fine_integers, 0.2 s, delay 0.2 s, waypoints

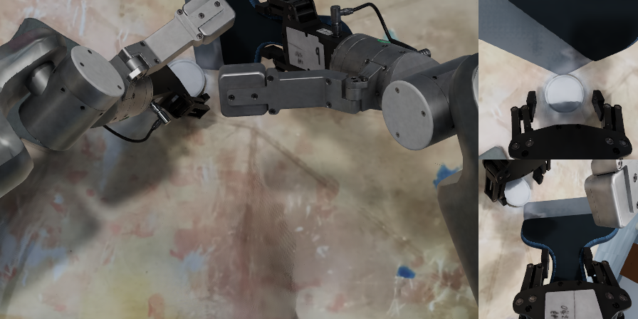R 552 -179 159, 55 37 -75, 66 35 66, 43. L 540 -105 31, 51 -49 -71, -69 -72 0, 68. Camera 149 23 848, 34 -23 -91, 7 -96 27
55191,-17929,15914,13474,23137,9164,4282,53999,-10461,3108,24769,-9909,10272,6846

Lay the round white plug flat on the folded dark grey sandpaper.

55143,-18012,15822,13360,23104,9063,0,54673,-11413,2308,24784,-9988,10131,6400
